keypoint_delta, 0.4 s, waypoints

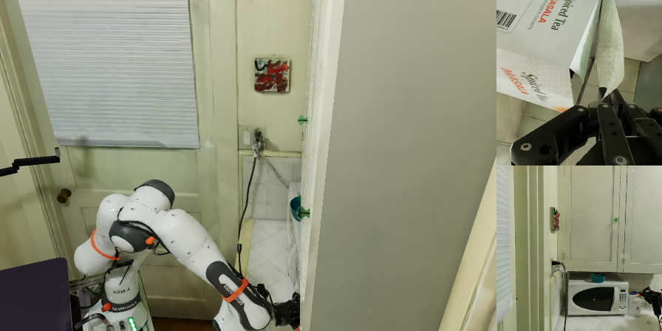R 216 1230 1064, 89 17 43, 9 -97 21, 3. Camera 1396, 0 54 84, 100 0 0

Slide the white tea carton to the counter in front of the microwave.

R507499500501495502500503500
